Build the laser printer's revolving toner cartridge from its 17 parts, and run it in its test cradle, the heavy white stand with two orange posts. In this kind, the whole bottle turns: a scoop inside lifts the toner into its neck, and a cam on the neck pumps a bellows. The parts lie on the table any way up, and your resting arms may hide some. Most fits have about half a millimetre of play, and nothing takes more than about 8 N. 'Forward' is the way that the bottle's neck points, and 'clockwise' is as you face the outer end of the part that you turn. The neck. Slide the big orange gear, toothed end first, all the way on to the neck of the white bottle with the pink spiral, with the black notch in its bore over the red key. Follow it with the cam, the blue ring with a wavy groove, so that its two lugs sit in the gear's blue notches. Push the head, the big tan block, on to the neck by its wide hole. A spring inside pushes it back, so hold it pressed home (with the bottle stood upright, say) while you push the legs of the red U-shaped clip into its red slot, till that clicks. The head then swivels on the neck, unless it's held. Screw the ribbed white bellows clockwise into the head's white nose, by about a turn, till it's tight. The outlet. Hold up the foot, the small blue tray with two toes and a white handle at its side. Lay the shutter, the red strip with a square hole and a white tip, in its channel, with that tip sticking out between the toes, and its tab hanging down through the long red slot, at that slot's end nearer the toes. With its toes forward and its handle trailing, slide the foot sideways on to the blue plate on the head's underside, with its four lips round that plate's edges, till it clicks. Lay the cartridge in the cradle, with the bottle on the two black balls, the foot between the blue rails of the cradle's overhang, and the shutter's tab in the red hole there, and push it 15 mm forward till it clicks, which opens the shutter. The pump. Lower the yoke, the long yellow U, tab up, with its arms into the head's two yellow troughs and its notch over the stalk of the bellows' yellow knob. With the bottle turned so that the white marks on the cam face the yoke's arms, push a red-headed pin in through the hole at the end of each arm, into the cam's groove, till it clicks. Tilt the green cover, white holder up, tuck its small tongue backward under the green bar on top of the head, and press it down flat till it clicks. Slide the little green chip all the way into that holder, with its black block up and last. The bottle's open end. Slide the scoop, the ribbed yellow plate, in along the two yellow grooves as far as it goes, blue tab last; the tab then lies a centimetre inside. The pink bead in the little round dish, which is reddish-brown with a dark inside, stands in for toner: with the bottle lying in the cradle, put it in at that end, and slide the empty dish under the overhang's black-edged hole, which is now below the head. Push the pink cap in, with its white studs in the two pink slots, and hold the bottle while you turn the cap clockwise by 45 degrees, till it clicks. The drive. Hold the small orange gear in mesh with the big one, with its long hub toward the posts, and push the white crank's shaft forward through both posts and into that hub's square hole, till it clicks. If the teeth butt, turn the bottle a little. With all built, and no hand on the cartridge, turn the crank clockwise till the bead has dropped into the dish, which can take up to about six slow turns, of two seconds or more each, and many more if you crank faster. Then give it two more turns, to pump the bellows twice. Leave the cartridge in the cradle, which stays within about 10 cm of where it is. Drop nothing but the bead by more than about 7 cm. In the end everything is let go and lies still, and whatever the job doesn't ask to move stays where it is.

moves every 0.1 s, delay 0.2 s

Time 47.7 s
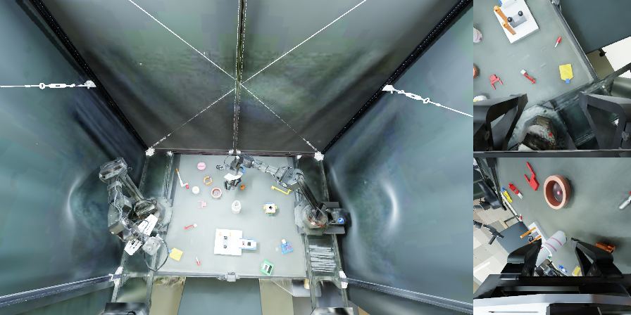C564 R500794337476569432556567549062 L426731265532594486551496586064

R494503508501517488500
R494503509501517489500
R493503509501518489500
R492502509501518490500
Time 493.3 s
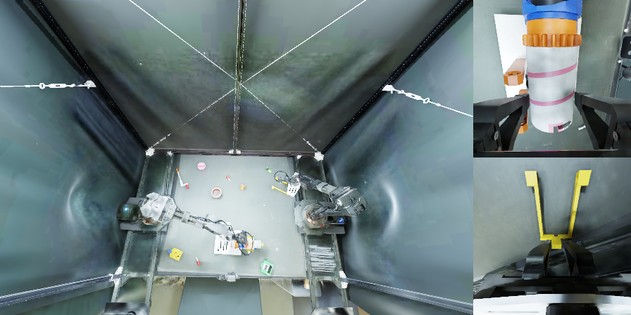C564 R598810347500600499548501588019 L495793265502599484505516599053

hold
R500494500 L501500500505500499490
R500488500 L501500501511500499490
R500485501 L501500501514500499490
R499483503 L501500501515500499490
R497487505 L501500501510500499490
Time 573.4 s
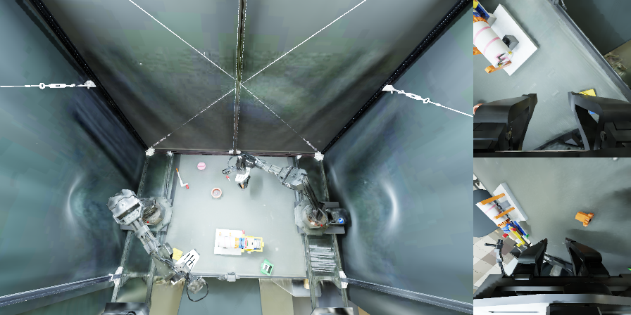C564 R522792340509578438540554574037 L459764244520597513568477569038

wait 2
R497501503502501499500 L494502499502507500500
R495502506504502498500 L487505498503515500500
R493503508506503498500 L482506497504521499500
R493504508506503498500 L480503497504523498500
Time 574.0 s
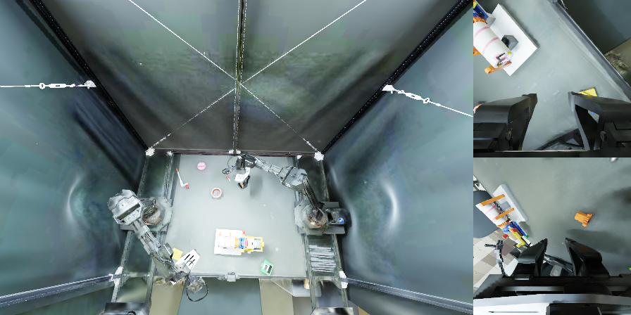C564 R522792340509579439541553574037 L459766244520597514571476566038

R493504509506503498500 L481502498504523498500
R493503509506503497500 L482502499504523498500
R493503509506504497500 L482503499504522499500
R492503508507504498500 L482503500504522499500
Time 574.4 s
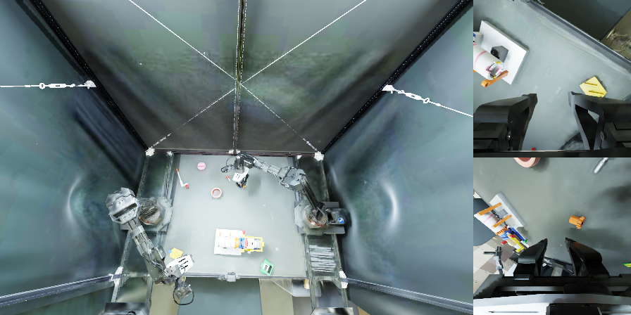C564 R520793343509582444546546576037 L452768243524596514586472543038

R492503508507504498500 L483504501504522499500
R492503509507504498500 L483505501505522498500
R492503509506503498500 L483505501505522498500
R492503509506504498500 L483505501505523498500
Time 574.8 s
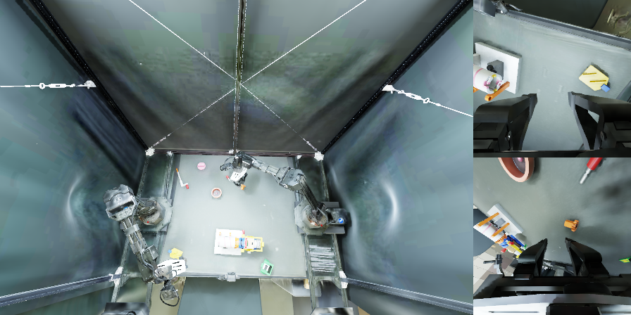C564 R517794347509586450551539577037 L446770242529595512594469516038

R492503509506504499500 L484506502505522499500
R492503510507504499500 L484506502505522499500
R492503509507504499500 L485507502505522499500
R492503509507504499500 L484507502505522498500
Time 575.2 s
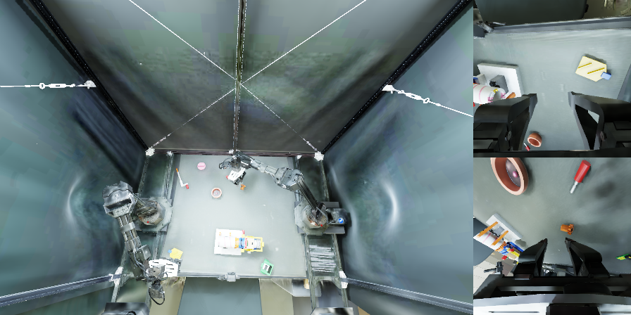C564 R515795350509589456556532577037 L440773242534594510594468488038

R492503509506504499500 L485507503505522498500
R492503509506505499500 L485508504505522498500
R492502510507505499500 L486508504505522498500
R491502510507505499500 L486509504506522499500
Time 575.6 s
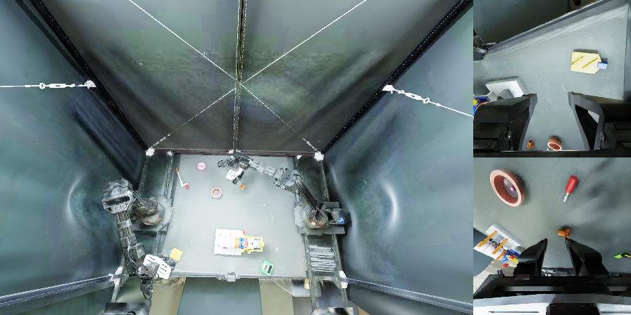C564 R512796353508592462560526576037 L434776242538592507586468461038

R491502509507505500500 L486509504506522498500
R491503509507504500500 L486510505506522498500
R491503510507504500500 L487509505506522498500
R491502510507505500500 L487510505506522498500
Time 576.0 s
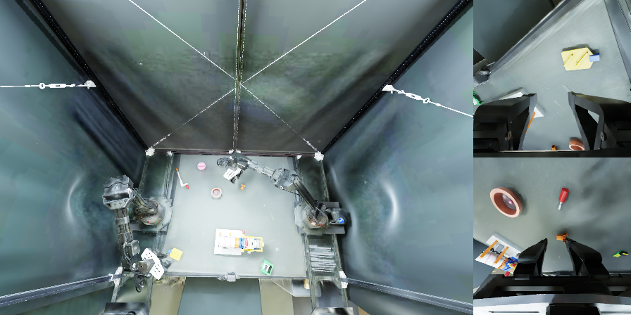C564 R510797356507595469565519573037 L429779244541591503571470437038

R491502509507505500500 L487510506507522498500
R491502509506505500500 L487511506507522498500
R491502510506505500500 L488512506507522498500
R491502510507505501500 L488512507507522498500
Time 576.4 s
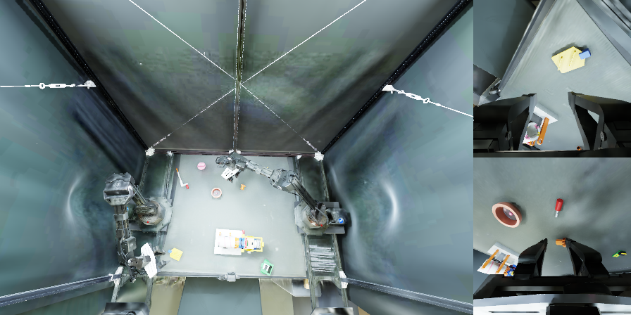C564 R507798359506597475570514570037 L424782245544590498550474418038

R491502509507505501500 L488512508507522498500
R491502509507505501500 L488513508507521498500
R490503509507505501500 L489513509507522497500
R491503510507505501500 L489514509507522497500
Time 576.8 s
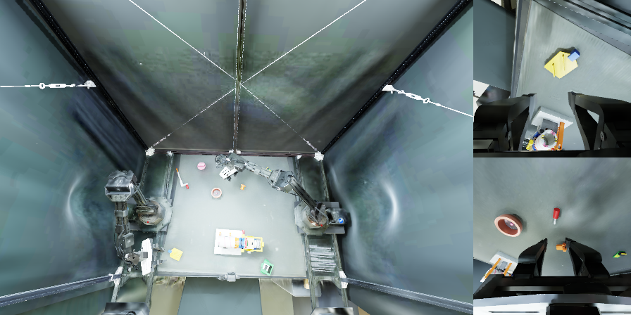C564 R504799362505598481574509567037 L420786247545589493526480406038

R490503510507505501500 L489514509507522497500
R490501511507505502500 L490515509508522497500
R491502510507505502500 L491515511508521497500
R491501509506505502500 L492515511507519498500
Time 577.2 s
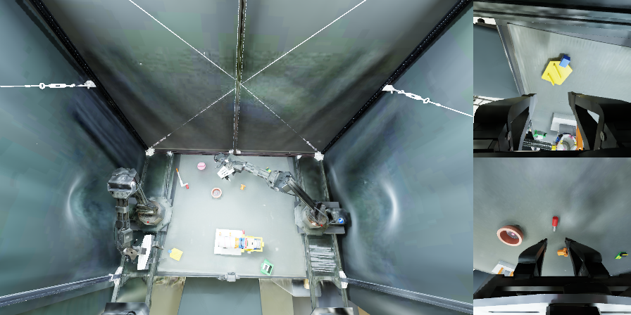C564 R501800365503599488578505563037 L415790249545588487499486401038

R493501507505503501500 L494512509505514498500
R495500506504502501500 L496511508504511499500
R496500506503502501500 L497510508504509499500
R496500505503502501500 L498510508504508499500
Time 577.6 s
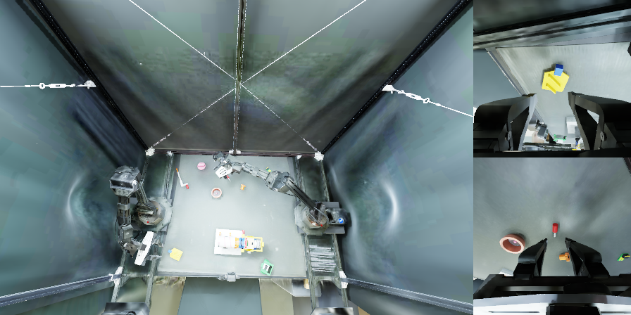C564 R499801367502600493581503559037 L413794252545588483478492403038

R496500505503502501500 L498509508504508499500
R495499505503502502500 L498510508505508498500
R496499505503502502500 L498510508504507498500
R497499504503502501500 L499508506504505499500
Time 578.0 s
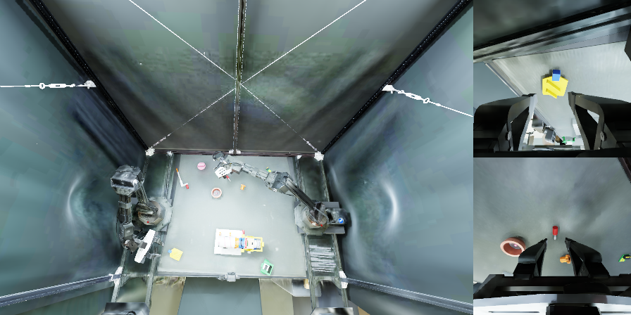C564 R498802368501600495582502557037 L412796253544588481469495405038

R499498503 L500505505503502499500
R499498502 L501504505
R499498503 L501504505
R499498502 L501504505
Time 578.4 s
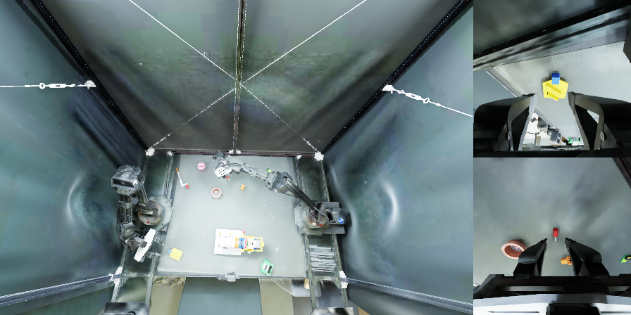C564 R497802368500600497583502556037 L411797254544588479464496407038

R500497503 L501504505
R500497503 L501504505
R500497503 L501504504
R500497503 L501504505
R500497503 L501503504
R500497502 L501503505
R499497502 L501503504
R500498501 L501503504
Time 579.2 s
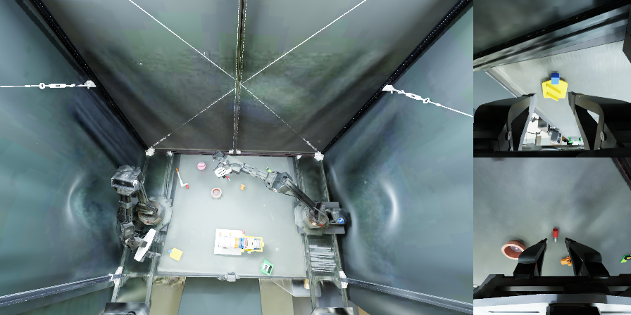C564 R497802369500600498583501556037 L411798254544588480463497407038

R500498501 L500504504
R500498501 L501503504
R500498501 L501503504
R500498501 L501503504
L501503504
L501503504
L501503504
L501503504
L500503504
L500503504
L500502502
hold
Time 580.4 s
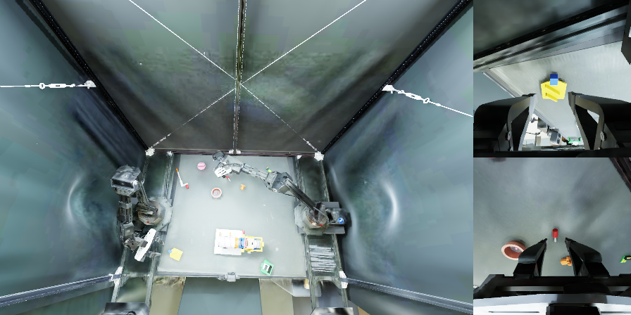C564 R497802369500600498583501556037 L411798255544588481463498407038

hold
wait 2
R500508499500499500500
R501516498
R502520498500498500500
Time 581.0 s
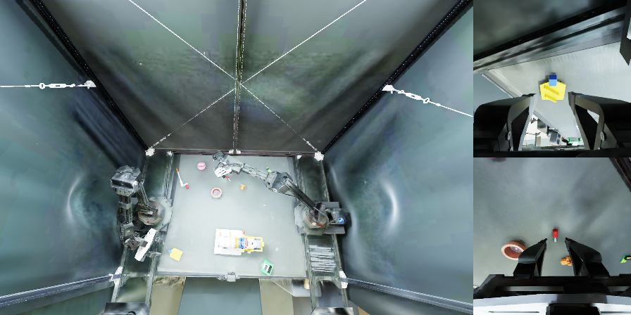C564 R497802369500600498583501556037 L411799255544588481463498407038

R503521497
R503519497
R503518497
R503515497
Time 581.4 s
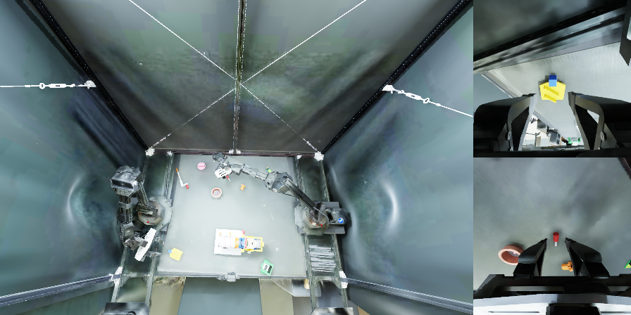C564 R497807369498600499583502556037 L411799255544588481463498407038

R503515497
R504517497499498498500
R504519497499498497500
R505521496499498497500
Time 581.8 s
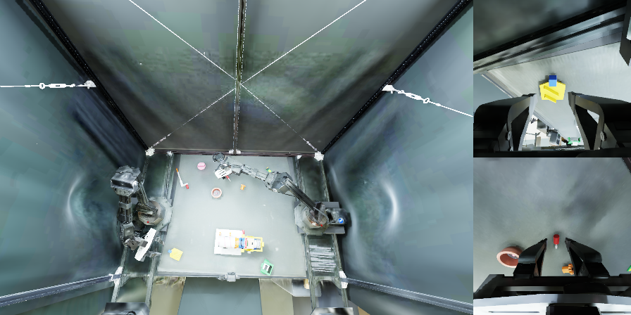C564 R496808369497600499583503556037 L411799255544588481463499407038

R504519496498499497500
R504516496499499498500
R504514496499499498500
R503511496
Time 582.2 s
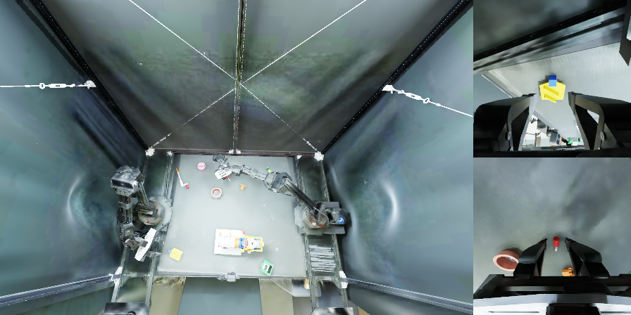C564 R496811369498600499583502556037 L411799255544588481463499407038

R504509497499499498500
R504509496499499498500
R504509496499499497500
R504510496498499498500
R503509496
R502508497
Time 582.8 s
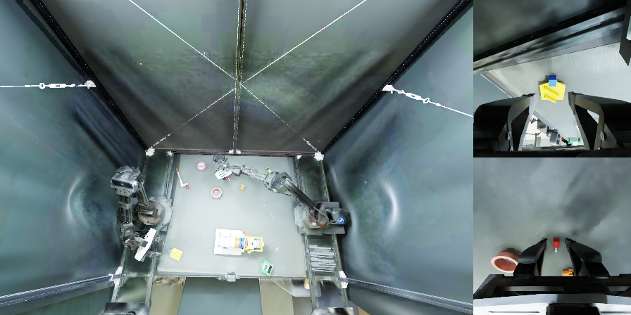C564 R497812369498600499582502556037 L411799255544588481463499407038

R503509498
R503509498
R503509498
R503509498
R503508498
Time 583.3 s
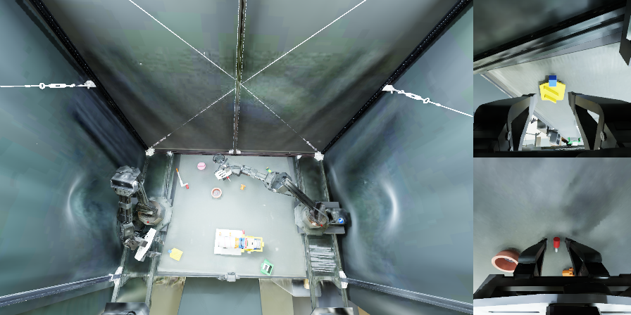C564 R496812369498600499582503557037 L411799255544588481463499407038

R502506499
R502504499
R502503499
R502503499
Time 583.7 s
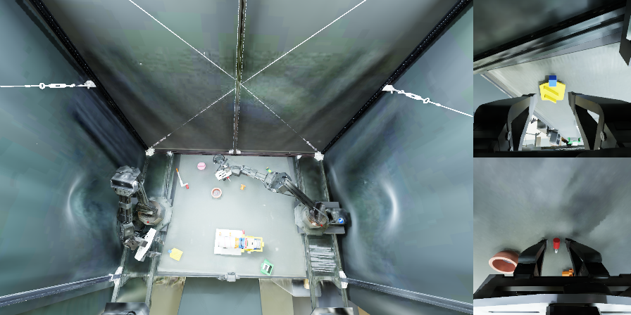C564 R497813369499600498582502557037 L411799255544588481463499407038

R502503499
R502503499
R502503499
R501503499
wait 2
R500501500500500499469
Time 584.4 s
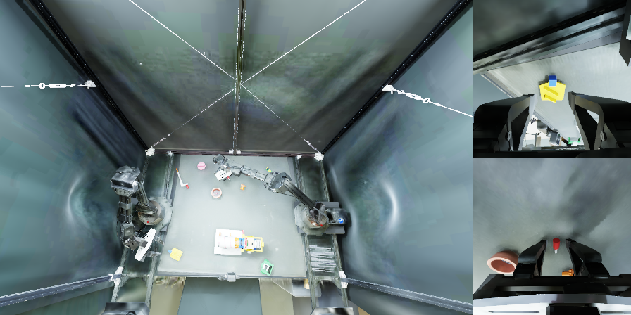C564 R497814368499600498582502557037 L411799255544588481463499407038

R500501500500500499469
R499500499500500500480
R499501499500500500495
R499501499500500500495
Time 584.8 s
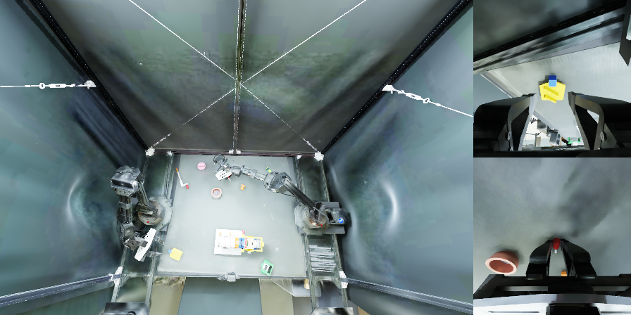C564 R498814369500600498582501557012 L411799255544588481463499407038

R499501499500500500495
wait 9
R499492499
R499483499
R499475500
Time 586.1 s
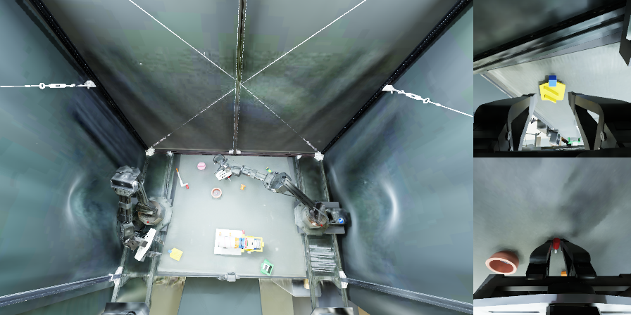C564 R498814368500600498582501557012 L411799255544588481463499407038

R498469502
R498473504
R497478504502500503490
R497481504502500503490
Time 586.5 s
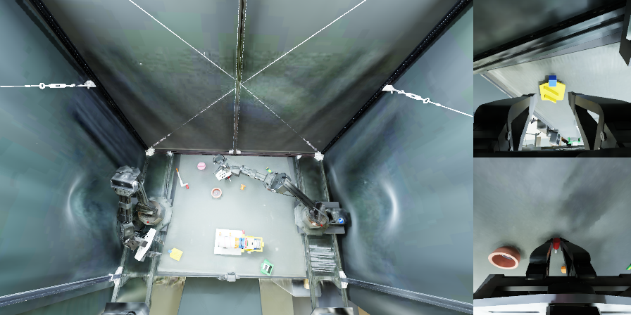C564 R498811367503600497582500558012 L411799255544588481463499407038

R497482504501501503490
R497484504501501503490
R497484504501500503490
R498484504502500503490
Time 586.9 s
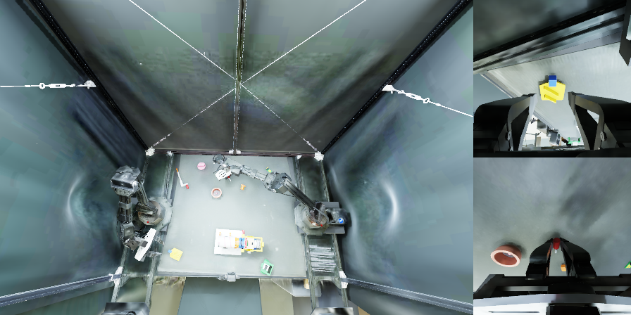C564 R498810367503600497582500558012 L411799255544588481463499407038

R498484505502501503490
R498485504
R499486504
R499486504
R499486504
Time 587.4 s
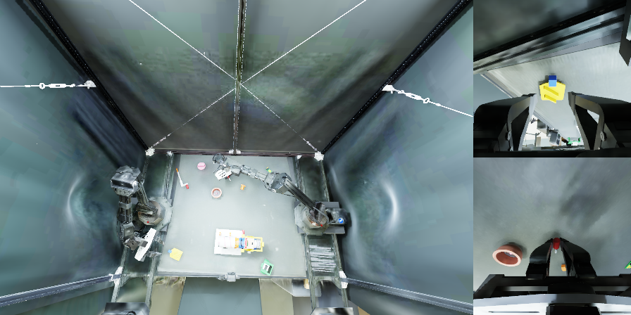C564 R498809367501600497582501558012 L411799255544588481463499407038

R499486504
R499486504
R499486504
R499486504
R499486504
R500488503
R501493503
R501495503
R501496502
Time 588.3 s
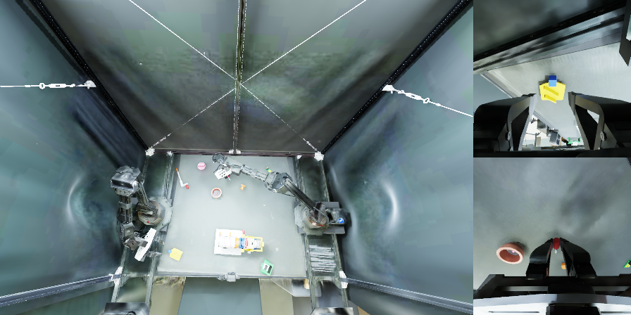C564 R497807368500600498582501558011 L411799255544588481463499407038

R501496502
R501496502
R501496502
R501496502
R496482489500493500490
R491468477500486499490
R486465465501481500490
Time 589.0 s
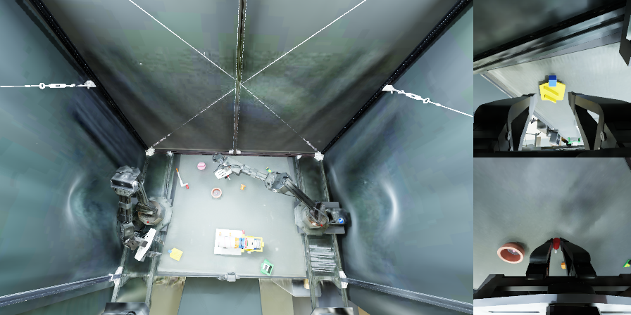C564 R497806368500600498581501558011 L411799255544588481463499407038

R484470460501480500490
R488479468501484500490
R490482470501485500490
R491481469501483500490
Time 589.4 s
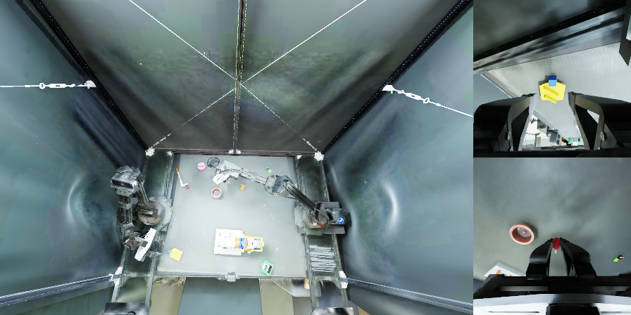C564 R493797357502600498568500573011 L411799255544588481463499407038

R492484474501486501490
R492485469501484501490
R493485467501482500490
R496490472500486499490
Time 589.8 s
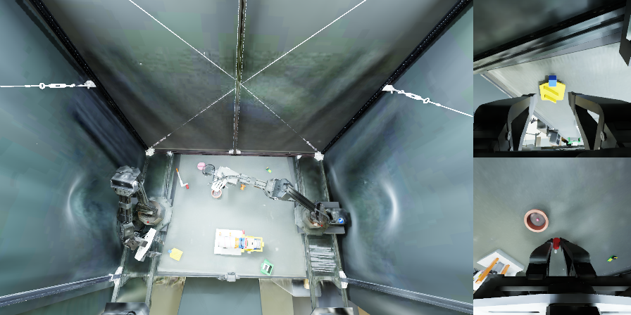C564 R490792347503600500554499584011 L411799255544588481463499407038

R496490468500485499490
R496488466500482500490
R497489473501486500490
R498491468500485499490
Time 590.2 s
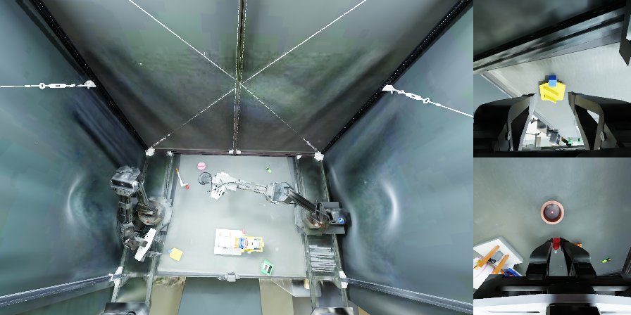C564 R488788336503600501538498593011 L411799255544588481463499407038

R500493465500482498490
R500494472500485498490
R501493468500484499490
R501492465501482499490
